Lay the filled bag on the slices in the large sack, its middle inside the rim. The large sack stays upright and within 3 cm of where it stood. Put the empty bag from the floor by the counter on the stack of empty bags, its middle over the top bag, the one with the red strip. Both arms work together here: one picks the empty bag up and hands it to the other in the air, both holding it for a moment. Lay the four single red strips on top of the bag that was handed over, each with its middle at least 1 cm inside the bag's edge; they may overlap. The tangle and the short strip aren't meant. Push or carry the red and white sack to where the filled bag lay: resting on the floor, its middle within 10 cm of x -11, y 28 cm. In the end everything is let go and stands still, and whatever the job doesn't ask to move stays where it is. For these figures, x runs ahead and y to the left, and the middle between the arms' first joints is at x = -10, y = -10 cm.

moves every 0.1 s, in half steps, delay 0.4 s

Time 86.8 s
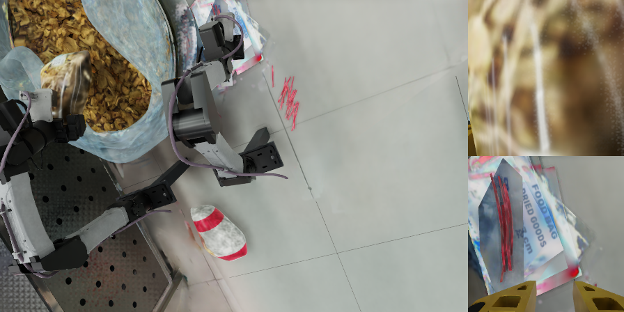C614 R434773242496595532600501509024 L337689195479597514598521501084

L514524589519486499490
L513516568514490499490
L508522549521492502490
L502524539531494505490
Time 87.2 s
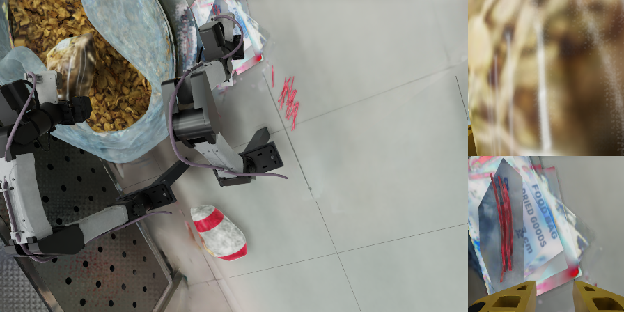C614 R434773242496595532600501509024 L339696205481597516598518506084

L500536521532496508490
L504530493523496508490
L504510497525498509490
L503496499519498508490
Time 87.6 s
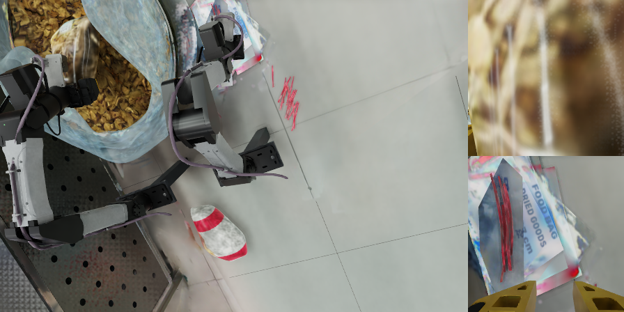C614 R434773242496595532600501509024 L340703216481595526598517512084

L503496499517500507490
L500498500516500508490
L500500500514500508490
L500500500512500507490
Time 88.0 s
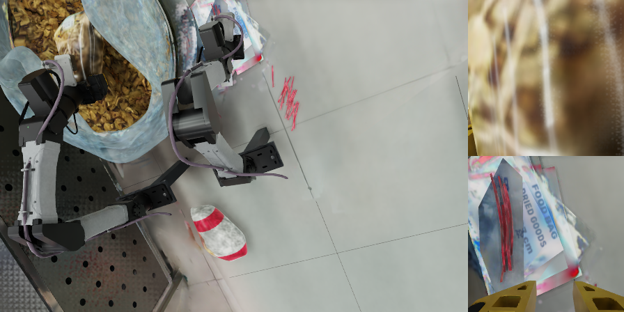C614 R434773242496595532600501509024 L341711215479591535597517515083

L500502500512500507490
L501504498512500507490
L501506498511500508490
L501500498508500506490
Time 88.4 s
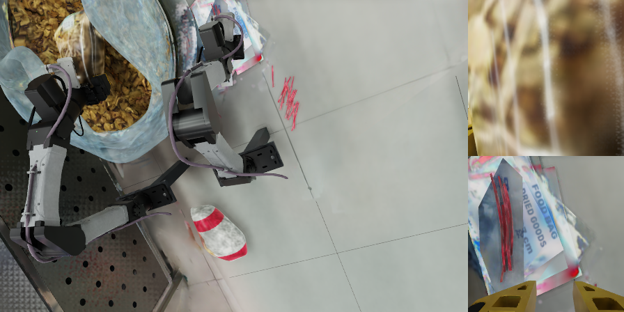C614 R434773242496595532600501509024 L341713215477588541597518516083

L500496496503500506490
L500494496
L500494496
L499494497
